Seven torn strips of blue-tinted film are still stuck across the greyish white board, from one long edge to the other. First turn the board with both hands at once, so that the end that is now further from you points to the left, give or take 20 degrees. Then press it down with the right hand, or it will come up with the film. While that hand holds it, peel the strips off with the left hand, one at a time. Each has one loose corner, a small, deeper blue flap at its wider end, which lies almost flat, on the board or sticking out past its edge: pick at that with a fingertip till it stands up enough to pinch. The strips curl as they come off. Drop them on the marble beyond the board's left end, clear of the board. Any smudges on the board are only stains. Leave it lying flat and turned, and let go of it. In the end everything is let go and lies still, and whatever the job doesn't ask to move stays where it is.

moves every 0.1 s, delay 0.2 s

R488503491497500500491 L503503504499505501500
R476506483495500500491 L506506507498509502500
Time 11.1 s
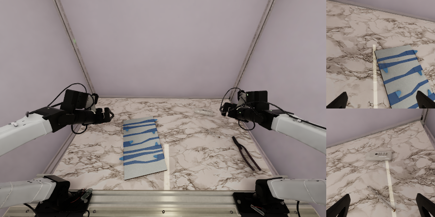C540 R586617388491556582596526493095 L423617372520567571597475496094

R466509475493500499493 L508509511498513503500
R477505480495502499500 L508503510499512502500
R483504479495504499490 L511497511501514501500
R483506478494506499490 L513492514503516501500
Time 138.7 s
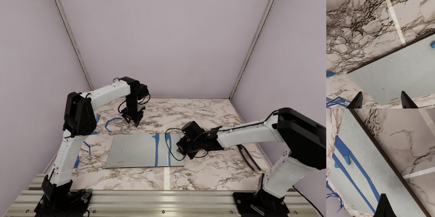C540 R517656350455583533562556444000 L456639379492600494591505458053

R500503498 L556510495499471484500
L552513494499473485505
L550514495499475486505
L541520496499480488500
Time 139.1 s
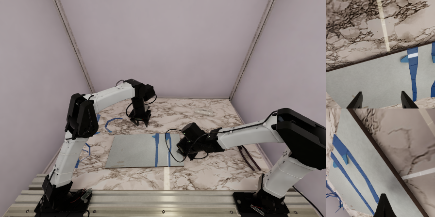C540 R517657349455582534562557445000 L470640378506600497598494482054

L534519499500485490500
L526519501499489492500
L521515502500493493500
L518515502500496494500
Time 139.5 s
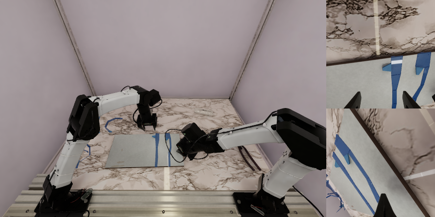C540 R517657350454582536561558446000 L479646376513599499599487499057

L514517499499498496500
L513516498498499497500
L513515498498500497500
L512517497498500497500
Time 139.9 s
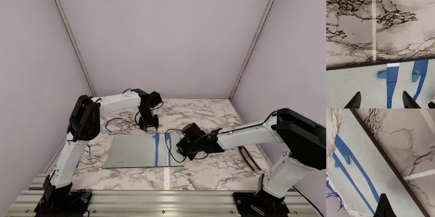C540 R517657350454582536561558446000 L481649377516599502599484504057

L511520496497500498500
L510520496496500498500
L510515497497501498500
L509515496496501499500
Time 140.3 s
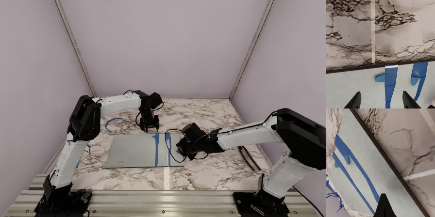C540 R517657350454582536561558446000 L482651377517599503598483504057

L508515495496501499500
L507515495496501499500
L507514495496501499500
L506512496497501499500
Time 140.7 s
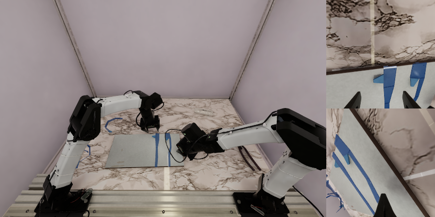C540 R517657350454582536561558446000 L483651378517598503598482504057

L504508497
L503502499
hold
hold
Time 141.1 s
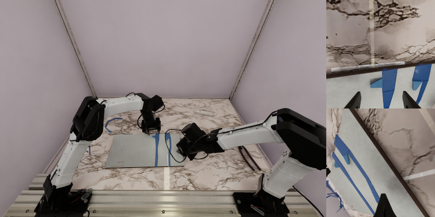C540 R517657350455582535561558446000 L484655376518598500598482504057

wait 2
R497502500 L500501500500501501500
R495504500 L500503499500503501500
R494507500 L501504499500505500500
R493509501 L501506500500506500500
R494510502 L501507500500506500500
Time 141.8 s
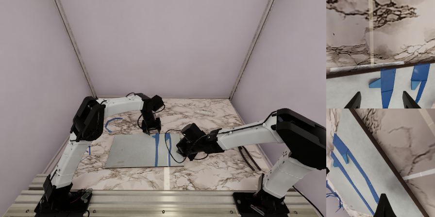C540 R517657349455582535562557446000 L485655376519598500598481504057

R494509503 L501508500500505501500
R500512501500501501500 L500507500500504501500
R506517498498501498500 L500507500500504500500
R512522494497501495500 L500505500501503500500
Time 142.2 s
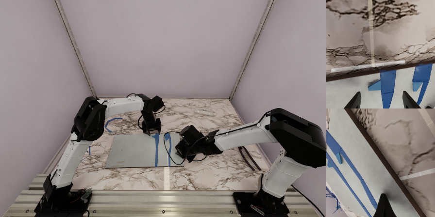C540 R516660349454582534562557446000 L485656376519598499598481501057

R516527491495501493500 L500505500501503500500
R520530489494501491500 L500505500500503500500
R520530488493501490500 L500503501501503500500
R523532487492501489500 L500503501501503500500
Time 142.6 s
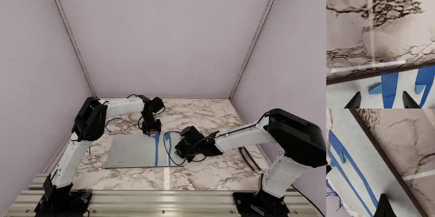C540 R515660349452580536560560447000 L485658376519598499598481501057

R525535485492501488500 L500503500
R527537484491501487500 L499503500
R528538483490501486500 L499503500
R530540482490501485500 L499504500
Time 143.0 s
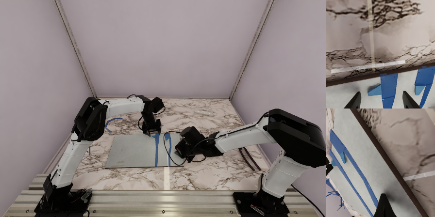C540 R515660349451579537559561448000 L485658376519598499598481500057

R531542481489501484500 L499504500
R531542481489501484500 L499503500
R531542481489501484500 L499502500
R531542481489501484500 L499502500
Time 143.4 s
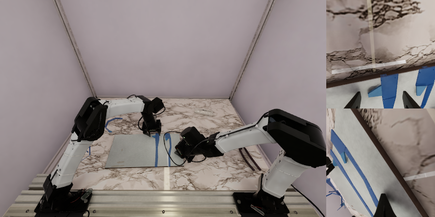C540 R515660349450579537559562448000 L485658376519598499598481499057

R531542481489501484500 L499502500
R532542480489501484500 L499502500
R532542481489501484500
R532542480489501484500
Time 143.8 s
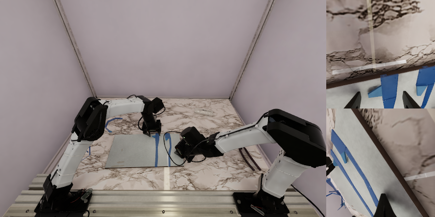C540 R514660349450578537559562448000 L485658376519598499598481498057

R532542480489501483500
R532542480489501483500
R532542480489501483500 L500501500500500500486
R532542480488501483500 L500502500500500500486
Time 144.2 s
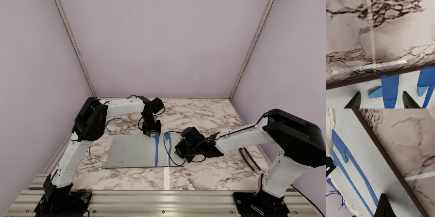C540 R514660349450578537559562448000 L485659376519598499598481498057

R532541480488501483500 L500503500500500500474
R532542480489501483500 L500504500500500500483
R532542480489501483500 L500502501500500500489
R532542480488501483500 L503501500
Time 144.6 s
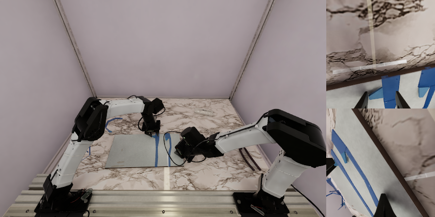C540 R514660349450578537559562448000 L485659376518598499598482498033

R532542480488501483500 L505493502501500498500
R532542480489501483500 L506486503503500496500
R532542480488501483500 L506486503503500496493
R532542480488501483500 L506486503503500496493
R532542480488501483500 L506486503502500496500
R532541480489501483500 L508486503502500495500
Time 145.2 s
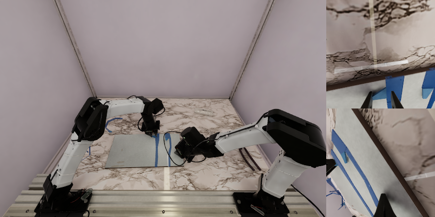C540 R514660349450578537559562448000 L484660376517599499599483498024

R532542480489501483500 L508486502502500495500
R532542480488501483500 L508486502502500495500
R532542480488501483500 L507489501502500496494
R532542480488501483500 L506492500502500496494
R532542480488501483500 L507493500502500496495
R532542480488501483500 L507497500501500497500
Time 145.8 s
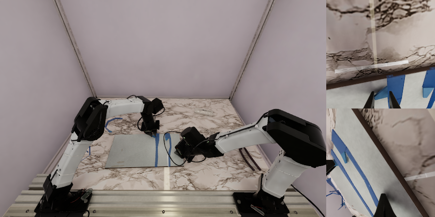C540 R514660349450578537559562448000 L483659376517599499599483498019

R532542480488501483500 L501501498
R532541480488501483500 L495503498
R532542480488501483500 L494504498499499503500
R532542480488501483500 L494504498499499503500
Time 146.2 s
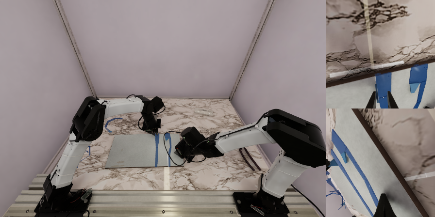C540 R514660349450578537559562448000 L487657377522597502597478497016

R532542480488501483500 L494504498499499503500
R532542480488501483500 L494504498499499503500
R532542480488501483500 L494504498499499503500
R532542480488501483500 L494504498499499503500
R532542480488501483500 L494503498499499503500
R532542480489501483500 L495502499
R532542480488501483500 L496502500
R532542480488501483500 L497501500
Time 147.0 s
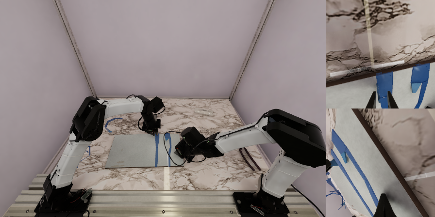C540 R514660349450578537559562448000 L486657376522598501598478497016

R532542480488501483500
R532542480488501483500
R532542480488501483500
R532542480488501483500
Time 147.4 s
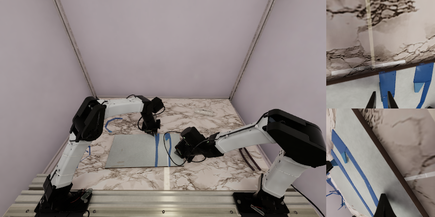C540 R514660349450578537559562448000 L485657376520598500598480498016

R532542480488501483500
R532542480488501483500 L501500501500500499485
R532541480489501483500 L501501501500500499485
R532542480488501483500 L501500501500500500494
R532542480488501483500 L501500501
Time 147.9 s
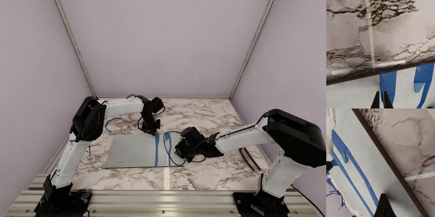C540 R514660349450578537559562448000 L485657376520598500598480498007

R532542480488501483500 L502500501
R532542480488501483500 L501500502
R532542480488501483500 L501492502501501499500
R532542480488501483500 L500485503502501498500
R532542480488501483500 L500477502502502497500
R532542480488501483500 L500469503503502497500
R532542480488501483500 L501462503504502496500
R532542480488501483500 L500454503505502495500
R532542480488501483500 L495443504507502493500
R532542480488501483500 L491437506509502492500
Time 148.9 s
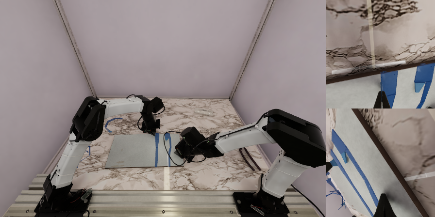C540 R514660349450578537559562448000 L485656375519598500598481499001

R532542480488501483500 L477445507508501495500
R532541480488501483500 L465459505505501500500
R532542480488501483500 L461475502502501503500
R532542480488501483500 L454488498500501508500
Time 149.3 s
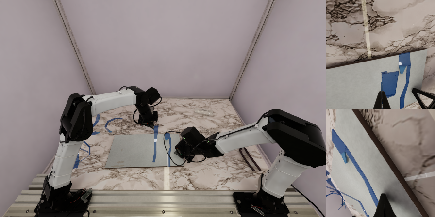C540 R514660349450578537559562448000 L483642377525597506597475496001

R532542480488501483500 L451495496498502511500
R532542480488501483500 L448496496498502513500
R532542480488501483500 L459495497498502510500
R532542480488501483500 L457494496498502511500
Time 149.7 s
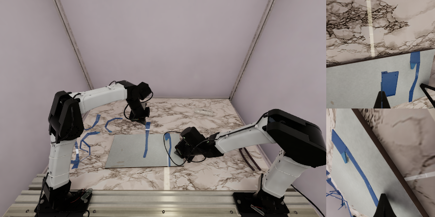C540 R514660349450578537559562448000 L470636378520598508598480497001

R532542480488501483500 L455493496498502512500
R532542480488501483500 L449493495498502513500
R532542480488501483500 L457493496498501511500
R532542480488501483500 L455494495498502512500
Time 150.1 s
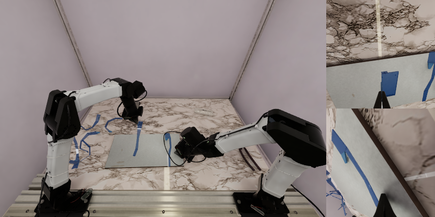C540 R514660349450578537559562448000 L459635379511599506599489497001

R532541480488501483500 L455494495498502512500
R533542480488501483500 L449494495497502514500
R532542480488501483500 L456494495498501511500
R532542480488501483500 L455494495498502512500
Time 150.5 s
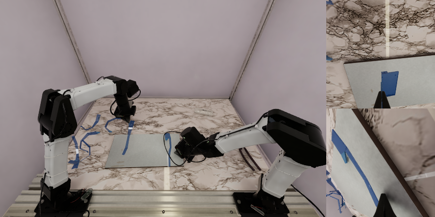C540 R514660349450578537559562448000 L447634380501600505600499497001

R532542480488501483500 L454495494497502513500
R532541480488501483500 L448495494497502514500
R532542480488501483500 L456496495497501512500
R532542480488501483500 L455496494497502512500
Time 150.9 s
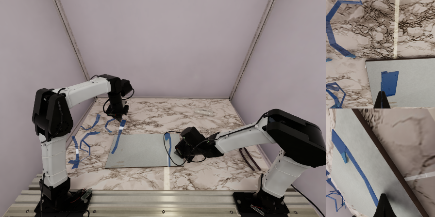C540 R514660349450578537559562448000 L437633380493600504600507497001

R532541480488501483500 L455496494497502513500
R532542480488501483500 L448497494496502514500
R532542480488501483500 L456496494497502512500
R532542480488501483500 L455497494497502513500
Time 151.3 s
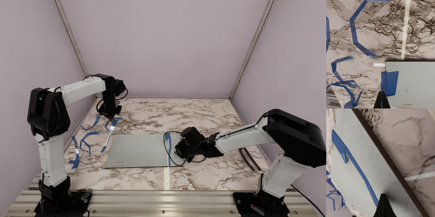C540 R514660349450578537559562448000 L423634381482598501598518497001

R532542480488501483500 L455497494497502513500
R532542480488501483500 L449497494497502515500
R532541480488501483500 L458496495497502512500
R532542480488501483500 L458503496498502512500
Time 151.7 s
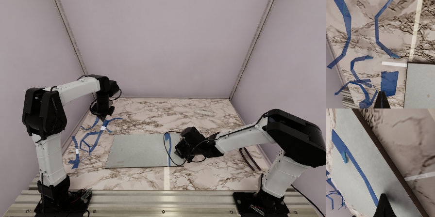C540 R514660349450578537559562448000 L411634381472596499596528497001

R532542480488501483500 L462509497498502510500
R532541480488501483500 L463513497498502510500
R532542480488501483500 L470515500500502507500
R532542480488501483500 L478515502502502505500
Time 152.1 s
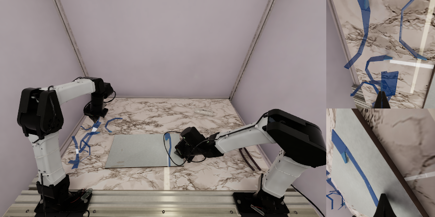C540 R514660349450578537559562448000 L399637379464593495593536496001

R532542480488501483500 L486514502502502504500
R532542480488501483500 L490510503502502503500
R532542480488501483500 L490507503503501503500
R532542480488501483500 L490507501502501503500
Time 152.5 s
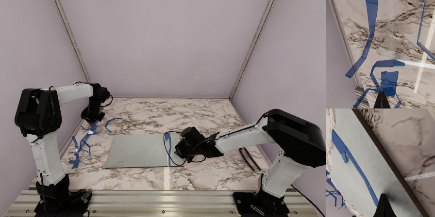C540 R514660349450578537559562448000 L394643379461592494592539495001

R532542480488501483500 L490507499
R532542480488501483500 L490506500
R532542480488501483500 L491505500
R532542480488501483500 L491504500
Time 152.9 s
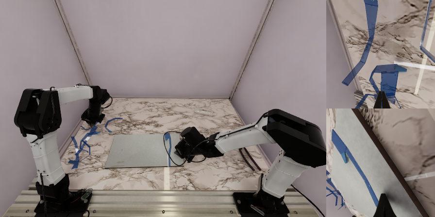C540 R514660349450578537559562448000 L393646379461592496592539495001

R532542480488501483500 L492502499
R532542480488501483500 L493500499
R532542480488501483500 L494500497
R532542480488501483500 L494499497
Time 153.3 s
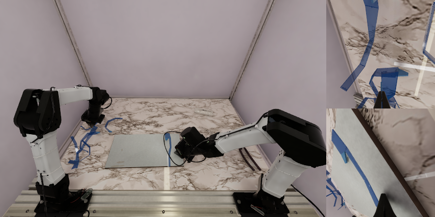C540 R514660349450578537559562448000 L392647380461592497592539495001

R532541480488501483500 L494499497
R532542480488501483500 L494499497
R532542480488501483500 L496498499
R532542480488501483500 L498498499
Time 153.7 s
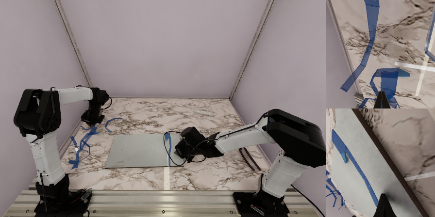C540 R514660349450578537559562448000 L392647380460591497591540495001

R532542480488501483500 L500497500
R532542480488501483500 L500498500
R532542480488501483500
R532542480488501483500
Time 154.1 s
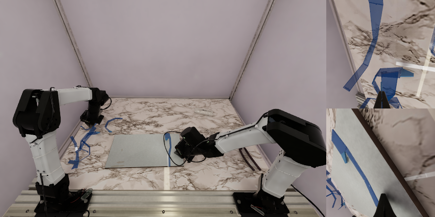C540 R514660349450578537559562448000 L390647379458591497591542495001

R532542480488501483500
R532542480488501483500
R532542480488501483500 L501501500499500499525
R532542480488501483500 L501501500499500499525
R532542480488501483500 L501501500499500500520
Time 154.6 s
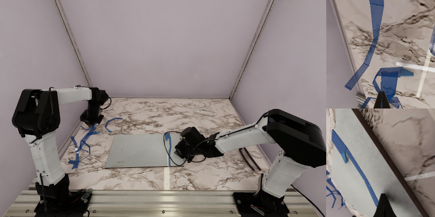C540 R514660349450578537559562448000 L390647379458591497591542495003

R532542480488501483500
R532542480488501483500
R532542480488501483500
R532542480488501483500 L511484500500506498516
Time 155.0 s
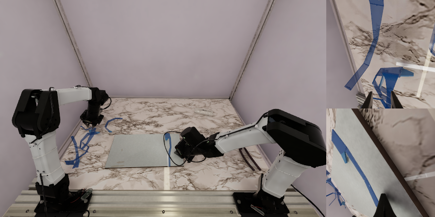C540 R514660349450578537559562448000 L390647379458591497591542495025

R532542480488501483500 L522467500499513497516
R532542480488501483500 L535468500500519496511
R532542480488501483500 L547472500501522494500
R532542480488501483500 L545485496501520494500
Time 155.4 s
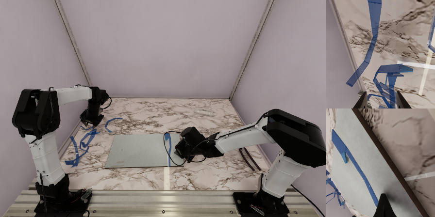C540 R514660349450578537559562448000 L392644379458591497590541490040

R533542480488501483500 L545494495499519494500
R532542480488501483500 L545499496499519494500
R532542480488501483500 L543500496499517494500
R532542480488501483500 L546500497500519493500
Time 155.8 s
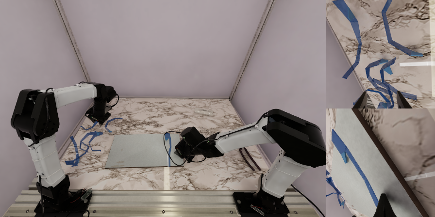C540 R514660349450578537559562448000 L403639379461592506588539474041

R532542480488501483500 L548500498500519493505
R533542480488501483500 L544499499501518493505
R532542480488501483500 L547499499501519493500
R532542480488501483500 L550499501502519492500
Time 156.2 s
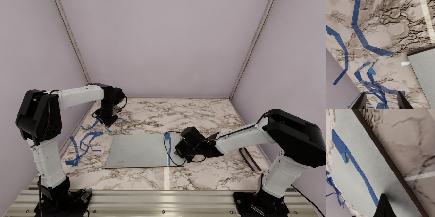C540 R514660349450578537558562448000 L417639377466593510582535454044

R532542480488501483500 L547499502502518492500
R533542480488501483500 L550499503502519492500
R532542480488501483500 L552498504502520491500
R532542480488501483500 L549499505501518492500
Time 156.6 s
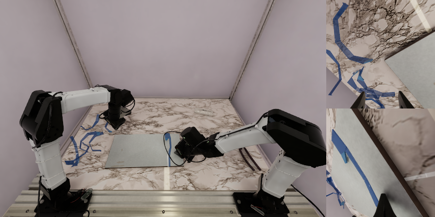C540 R514660349450578537558562448000 L429640375471595515573532440045

R532542480488501483500 L553502504500519492505
R532542480488501483500 L554505503500520493505
R532542480488501483500 L551506502499519493500
R532542480488501483500 L553505501499520493500
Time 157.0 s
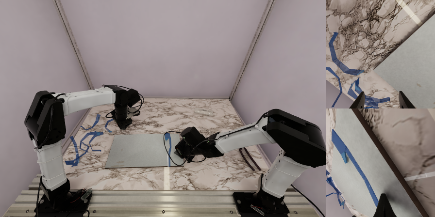C540 R514660349450578537558562448000 L441638375479596521563529428048

R532542480488501483500 L555504502500520492500
R532542480488501483500 L551504503500519492500
R532542480488501483500 L554504501500520492500
R532542480488501483500 L555504501499521492500
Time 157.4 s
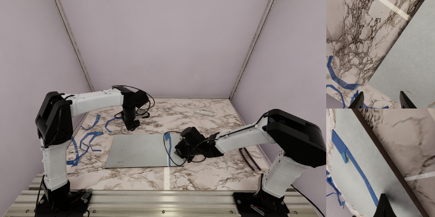C540 R514660349450578537558562448000 L452639375485596523551527419049

R532542480488501483500 L553504501499519492500
R532542480488501483500 L555504499499520492506
R532542480488501483500 L556505498499521492506
R532542480488501483500 L553504498499520493500
